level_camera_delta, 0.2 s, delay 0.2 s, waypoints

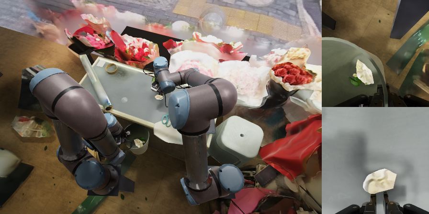R -17 1018 640, 0 100 0, -86 0 51, 13. L -267 1109 347, 7 100 0, -98 7 -16, 5. Camera 1033, -2 89 46, 100 2 0

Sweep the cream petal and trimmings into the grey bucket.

R474498457500509500501 L500500500500500500495
